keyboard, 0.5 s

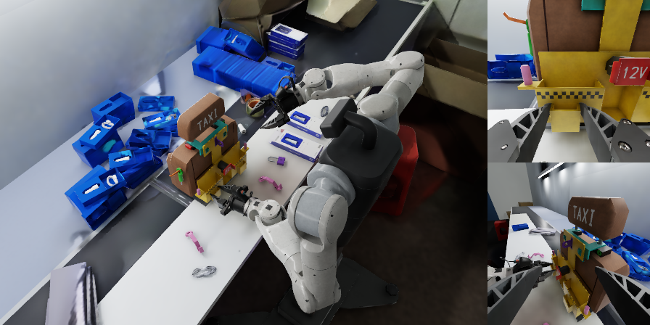R 52 945 985, -85 33 -40, -43 -1 90, 82. L -107 1166 823, -78 20 59, 60 0 80, 42. Camera 1227, 0 77 64, 100 0 0

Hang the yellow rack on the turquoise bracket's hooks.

L> a1 f2 x42
